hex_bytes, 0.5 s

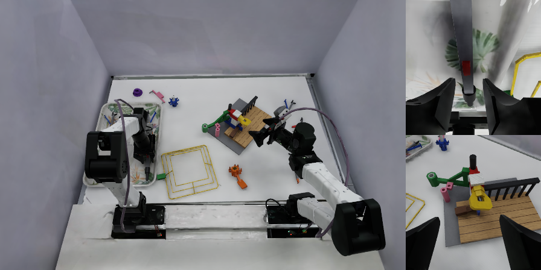R 224 769 484, -64 15 75, 76 0 65, 82. L -247 932 413, 2 100 -1, 100 -2 8, 38. Camera 959, 0 87 50, 100 0 0

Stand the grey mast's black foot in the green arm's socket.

8008008008008008000027FB8008028007FC8008BC
